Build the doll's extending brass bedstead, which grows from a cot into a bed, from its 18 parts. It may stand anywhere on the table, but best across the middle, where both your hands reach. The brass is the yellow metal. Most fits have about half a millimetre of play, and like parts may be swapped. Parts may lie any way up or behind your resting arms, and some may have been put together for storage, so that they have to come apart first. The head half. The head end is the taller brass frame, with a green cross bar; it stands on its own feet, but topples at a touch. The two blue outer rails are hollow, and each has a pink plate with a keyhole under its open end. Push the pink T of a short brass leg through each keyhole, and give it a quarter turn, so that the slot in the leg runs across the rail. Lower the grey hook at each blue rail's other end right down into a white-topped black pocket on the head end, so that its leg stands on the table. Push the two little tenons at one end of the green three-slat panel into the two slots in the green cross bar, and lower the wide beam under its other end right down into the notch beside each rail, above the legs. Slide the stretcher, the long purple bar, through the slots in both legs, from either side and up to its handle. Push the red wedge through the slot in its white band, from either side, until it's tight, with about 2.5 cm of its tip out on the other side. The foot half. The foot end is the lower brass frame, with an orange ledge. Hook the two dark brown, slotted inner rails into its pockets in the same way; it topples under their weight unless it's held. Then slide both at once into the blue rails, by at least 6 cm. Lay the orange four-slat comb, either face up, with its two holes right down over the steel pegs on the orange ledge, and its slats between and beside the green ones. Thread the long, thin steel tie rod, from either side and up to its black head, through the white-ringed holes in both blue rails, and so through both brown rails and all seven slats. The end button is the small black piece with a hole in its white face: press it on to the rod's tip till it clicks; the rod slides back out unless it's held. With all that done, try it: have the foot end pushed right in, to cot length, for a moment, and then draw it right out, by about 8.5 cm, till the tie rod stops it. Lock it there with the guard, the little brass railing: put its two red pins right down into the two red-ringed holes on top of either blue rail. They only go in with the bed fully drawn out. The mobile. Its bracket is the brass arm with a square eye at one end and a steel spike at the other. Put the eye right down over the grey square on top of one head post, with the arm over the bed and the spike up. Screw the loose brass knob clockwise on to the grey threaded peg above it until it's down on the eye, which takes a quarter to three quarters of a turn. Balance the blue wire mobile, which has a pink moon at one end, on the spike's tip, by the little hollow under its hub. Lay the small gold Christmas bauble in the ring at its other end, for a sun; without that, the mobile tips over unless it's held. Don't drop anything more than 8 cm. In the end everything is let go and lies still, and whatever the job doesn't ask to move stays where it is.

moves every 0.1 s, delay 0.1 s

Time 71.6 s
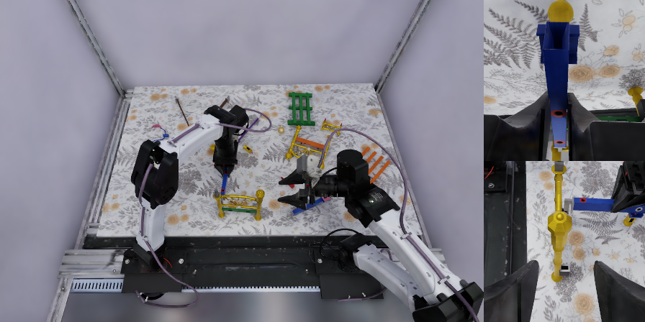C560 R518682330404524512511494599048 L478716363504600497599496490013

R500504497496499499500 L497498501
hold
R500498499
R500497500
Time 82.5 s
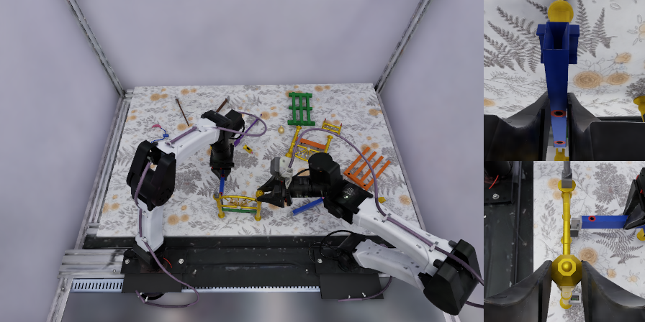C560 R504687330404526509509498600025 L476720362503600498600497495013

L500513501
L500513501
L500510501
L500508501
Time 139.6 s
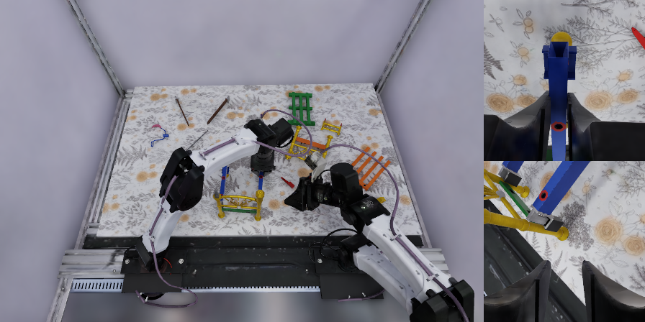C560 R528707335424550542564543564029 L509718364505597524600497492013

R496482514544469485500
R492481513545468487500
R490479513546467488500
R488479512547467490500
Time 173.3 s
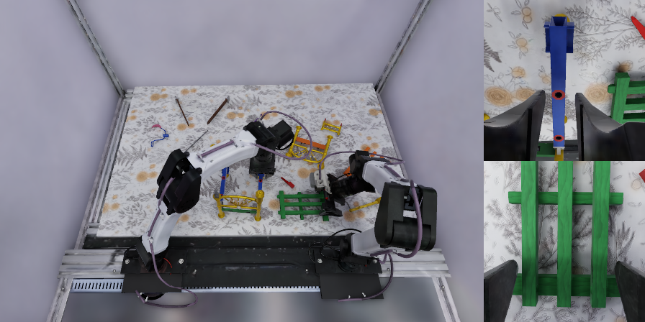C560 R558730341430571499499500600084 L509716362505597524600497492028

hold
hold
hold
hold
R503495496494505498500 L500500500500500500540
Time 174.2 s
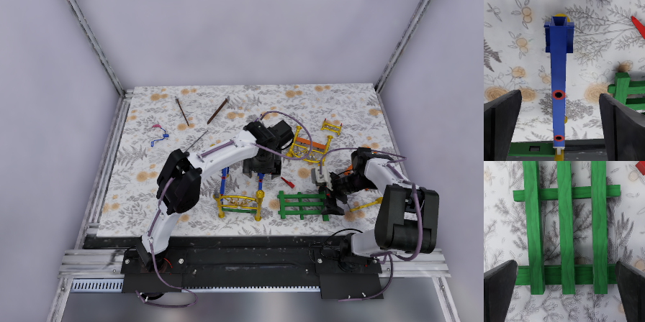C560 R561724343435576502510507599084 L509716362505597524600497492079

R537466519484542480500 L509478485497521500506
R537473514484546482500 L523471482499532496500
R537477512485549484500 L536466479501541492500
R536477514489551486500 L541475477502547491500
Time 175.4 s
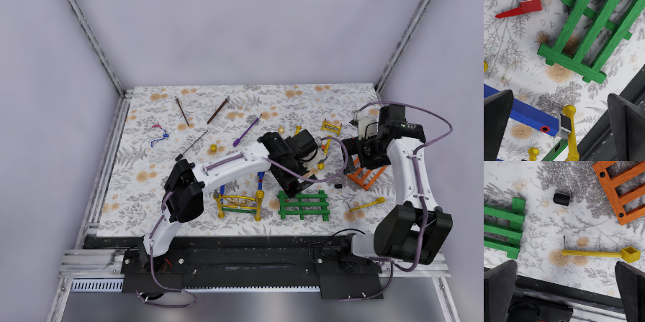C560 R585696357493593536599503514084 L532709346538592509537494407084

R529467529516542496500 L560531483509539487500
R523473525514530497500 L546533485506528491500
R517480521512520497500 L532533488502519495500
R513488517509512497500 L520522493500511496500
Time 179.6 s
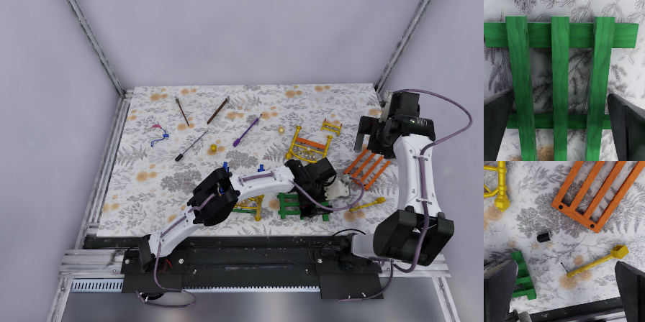C560 R592688365512586549597500476084 L552733341547588497499497400084

L507495502
L505497501
L502499501
hold
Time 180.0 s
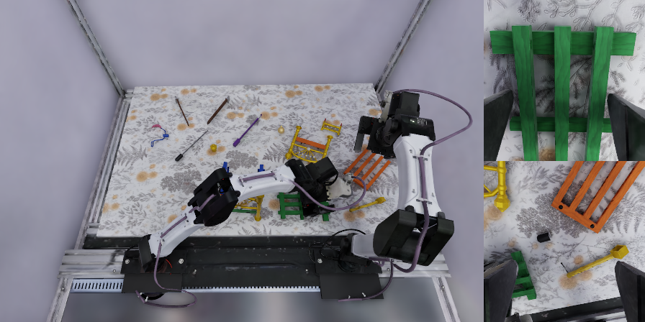C560 R592688365512586549597500476084 L554732341548587498500497400084

hold
L500500501500500500460
L500499500500500500460
L500499500500500500460
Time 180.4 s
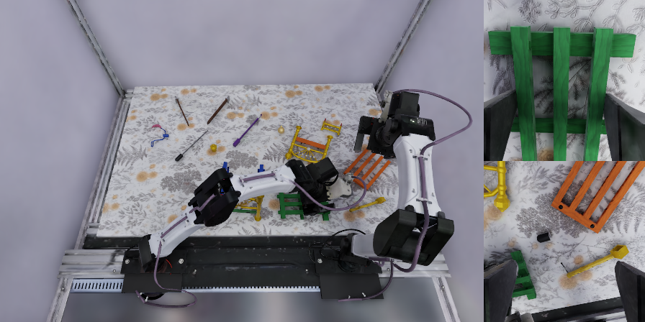C560 R592688365512586549597500476084 L554732341548588498501498400072

L500499500500500500460
L500499500500500500460
L500499500500500500460
hold
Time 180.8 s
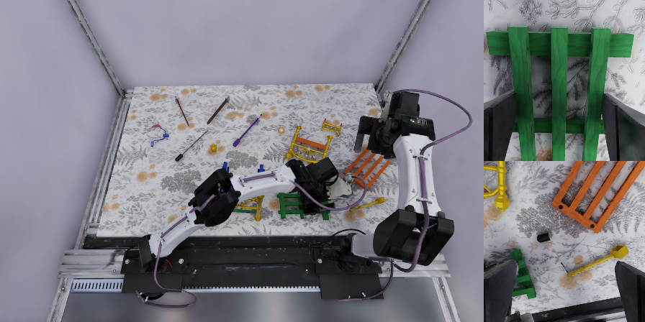C560 R592688365512586549597500476084 L554732342548588498501498400072

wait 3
R500500500500500500464 L496498499500500501490
R500500500500500500464 L493496497499500503490
R500501500500500500473 L494486503500497502490
L495474508501493500490
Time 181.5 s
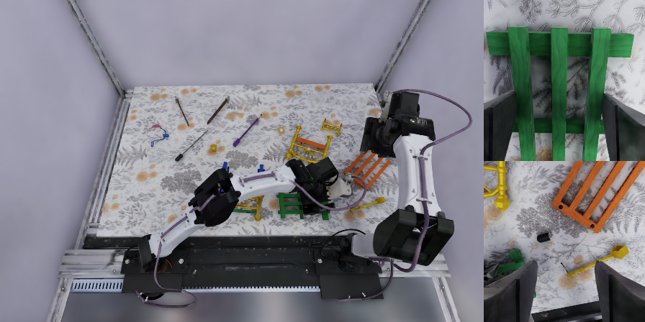C560 R592688365512586549597500476049 L553732341547588498501497400072

L492467520503485498490
L486465529504478497490
L480457536506473494490
L476445545508470490490
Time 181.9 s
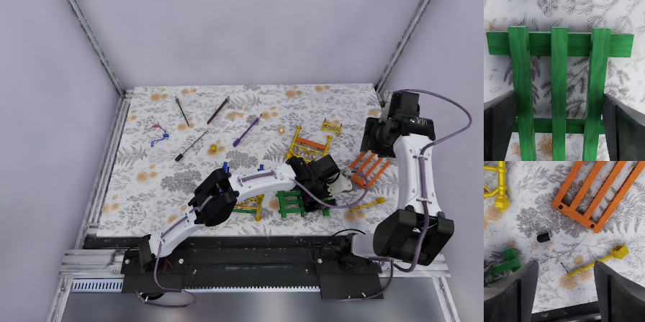C560 R592688365512586549597500476049 L551728346545589508518500402072

R499500500 L471437547508468486490
R499500500500499500500 L472435546508467483490
R486499502502491502500 L467445540506466484490
R473498503503483504500 L462457534504465486490
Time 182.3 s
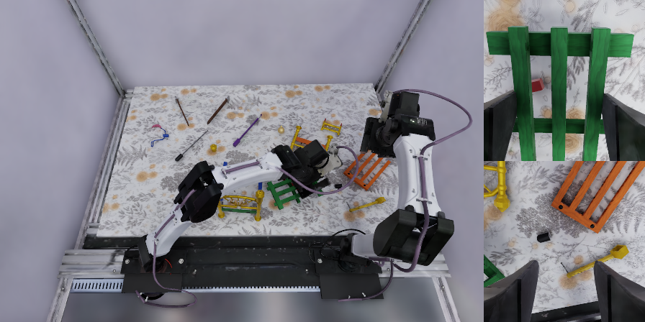C560 R592688365512586549597500477049 L543715357548584525543502410072

R451495501506471505500 L456469529502465488490
R433492498509461506500 L453475527501464489490
R423490491511456507500 L451476526502464488490
R421489485512454508500 L450475526503464487490
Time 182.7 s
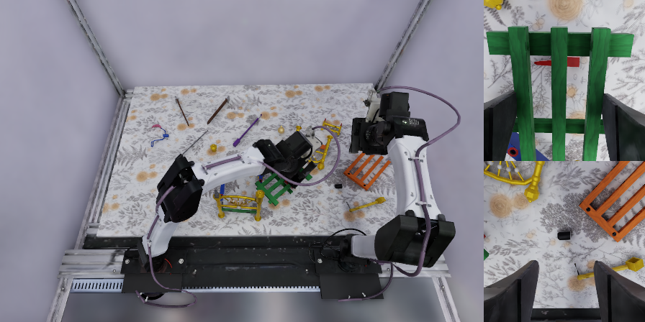C560 R577686365492584554600505507049 L530712362542582538569498428072

R423491481513454509500 L448476523503464487490
R424492477512454509500 L447478521504464486490
R426493471513453509500 L445485517503464489490
R427491467514453510500 L443492512502465491490
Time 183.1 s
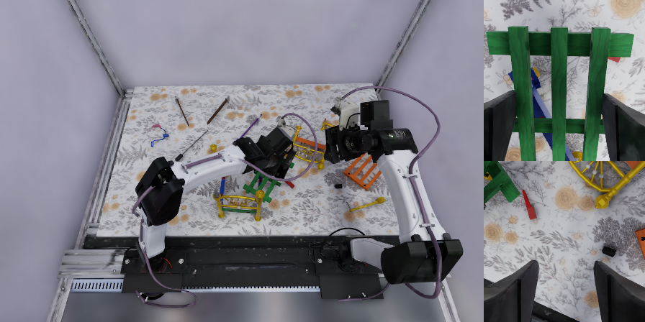C560 R553683358458575551583509555049 L513709367532579552590492457072

R431491462515454511500 L442502504500467497490
R433490458515454512500 L439510496498469503490
R436489454515455513500 L446515492498475506490
R438489451516455513500 L451518489497481509490
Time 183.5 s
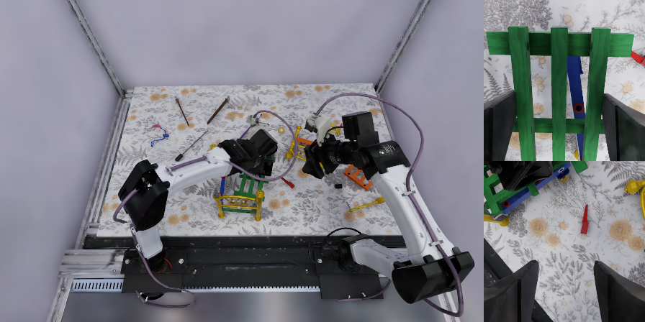C560 R534680346432564536551506586049 L501712366517582555598492482072

R442492448514458513500 L462513493498487507490
R445495448513461513500 L472506496500491505490
R459500457509470511500 L479500500502494503490
R471505468505479508500 L481499500502495503490
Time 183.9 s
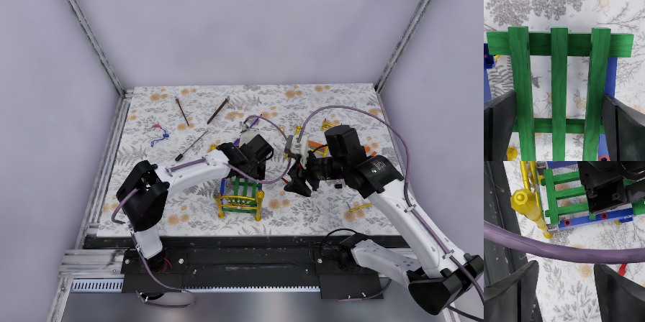C560 R519679332417553514516500599049 L497715364511583554599494488072

R485505483502488505500 L482499500502496503490
R491503492501493503500 L482499500502496503490
R495502495500496502500 L484499500502497503490
R495503495500496502500 L489499500501498502490
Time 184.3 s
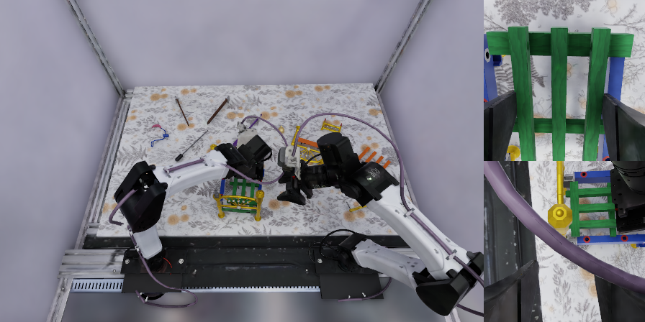C560 R518679330415552511512498599049 L493715364508583556600496491072

R496503495500496502500 L495499500
R496503495500497502500
R497504496499497501500
R498503496 L502499500
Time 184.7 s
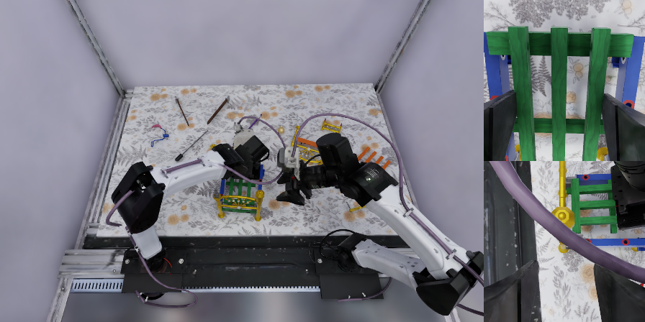C560 R517680329414551509510499600049 L492715364506583556600498492072

R499500498 L502499500
L502499500
L502499500
hold
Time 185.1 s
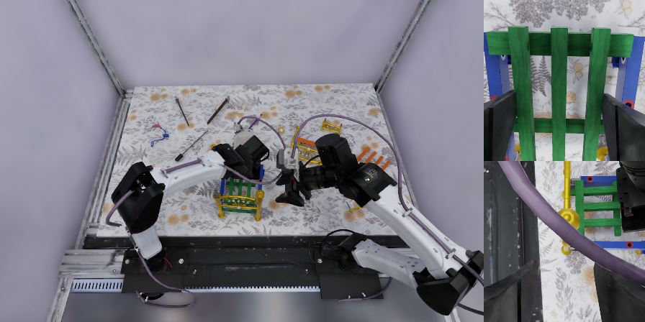C560 R516680329414550508508499600049 L492715364507583556600498492072

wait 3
R496499505502502501500
R492498511503504502500
R484503510503504502500
R480507510502504501500
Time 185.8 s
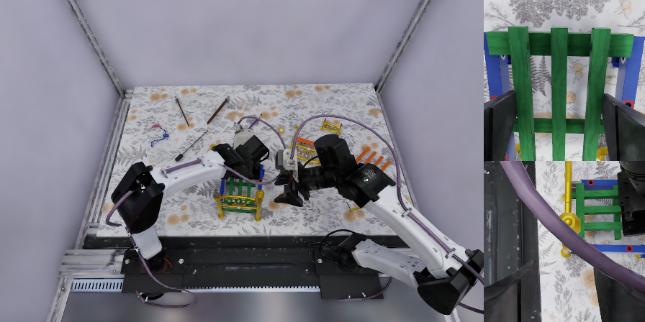C560 R514680329413549508507497600049 L492715364507583556600498492072

R479511509500504500500
R482511510500504500500
R486508512500505500500
R489505510500505500500
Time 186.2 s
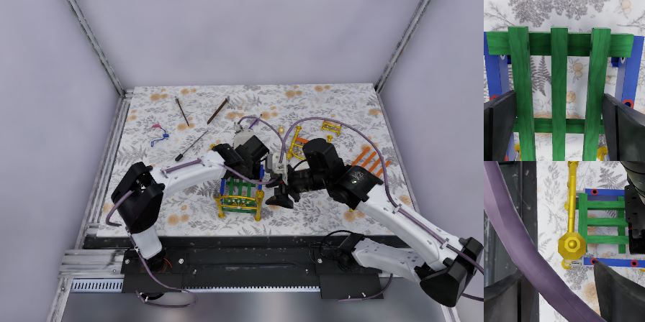C560 R509684329413549506505497600049 L492715364507583556600497492072

R490504509500505500500
R493504508500505500500
R495506507500504499500
R495506506499504499500
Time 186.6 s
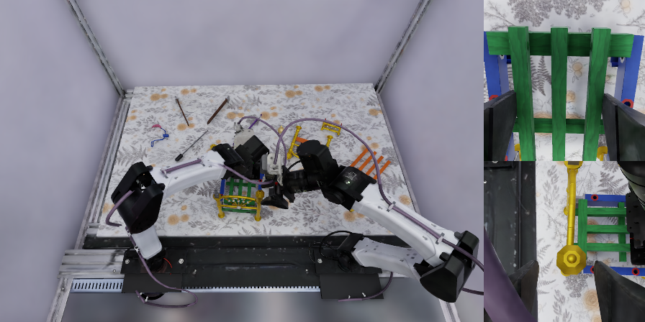C560 R506685329413548506505497600049 L492715364507583556600497492072

R494507505499503498500
R496506505499504498500
R498505506499504498500
R500503507499504499500
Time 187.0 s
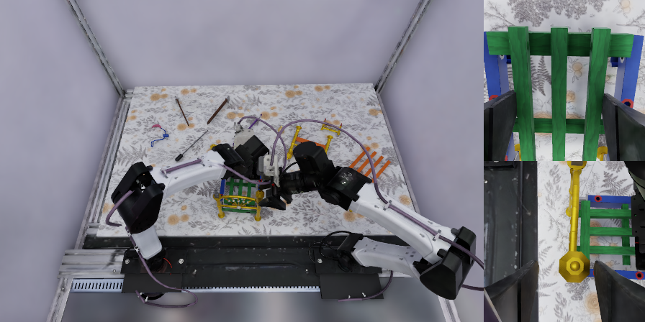C560 R505686329413549505504498600049 L492715364507583556600497492072

R500502507499504499500
R500502507499504499500
R500502507499504499500
R500501506500504499500
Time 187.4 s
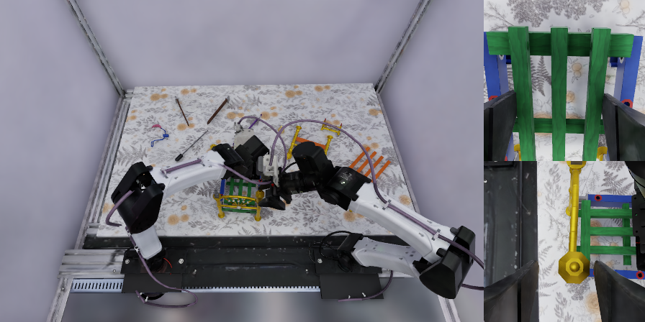C560 R505687329414550506506499600049 L492715364507583556600497492072

R500500505500503500500
R500499503
R501499502
hold
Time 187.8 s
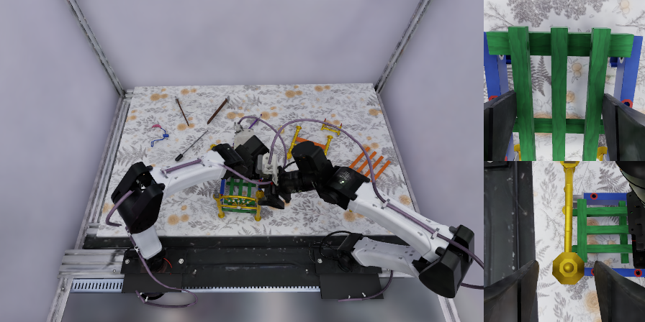C560 R504687330414550507508499600049 L492715364507583556600497492072

hold
R500500499500500500460
R500500499500500500460
R500500499500500500462
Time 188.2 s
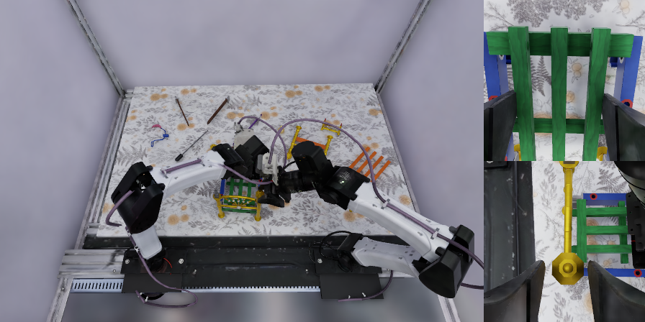C560 R504687330414550508508499600025 L492715364507583556600497492072

R501500500500500500476
R501500500501500500476
R500500500501500500475
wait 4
L501500499
L503500499501501499490
L502501498
L501503497
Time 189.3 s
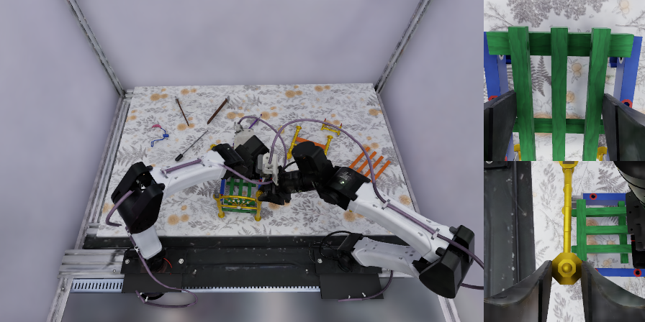C560 R504687330414550508508499600025 L493714365508582556600496492072

L499504496
L497506496
L496508495
L496509495498500502490
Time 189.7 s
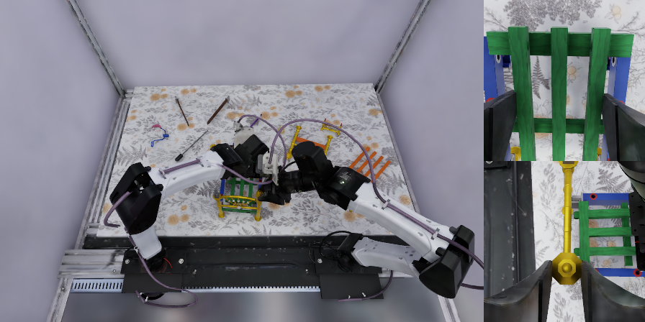C560 R504687330414550508508499600025 L493713365510581557599494491072

L496509494498500502490
L496509495498500502490
L496508495498500502490
L497506497
L499503498
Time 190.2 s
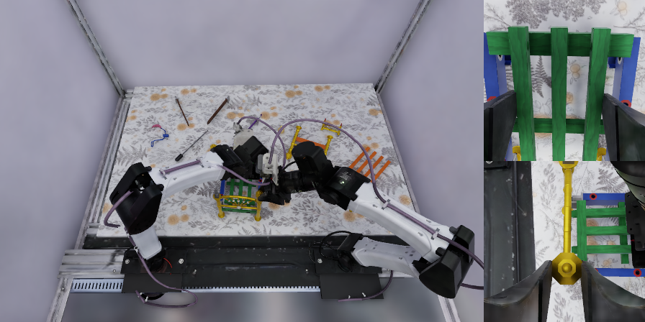C560 R504687330414550508508499600025 L492715364508582556600496492072

L499502499
L499502499
hold
L500501499
L501501498
L501501498
L501501498
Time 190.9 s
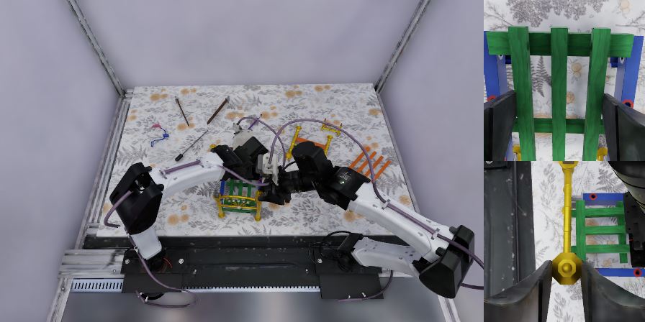C560 R504687330414550508508499600025 L492715364508582556600496492072

L500501498
L500502498
hold
hold
hold
